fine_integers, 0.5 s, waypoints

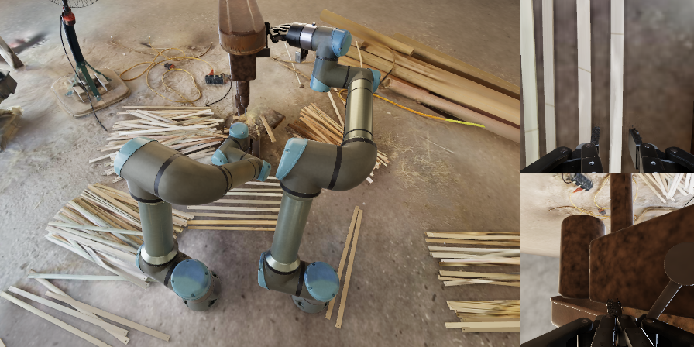R 817 -24 578, 63 75 -21, -76 65 1, 0. L 523 81 27, 0 0 -100, 100 0 0, 33. Camera -167 9 1072, 55 -2 -83, 1 -100 3
81666,-2372,57796,-7638,16588,6260,29,52343,8092,2656,-22224,-22178,-13,3290

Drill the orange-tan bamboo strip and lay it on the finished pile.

81669,-2388,57791,-7654,16590,6276,4,52295,8160,1304,-22204,-22155,-19,3251
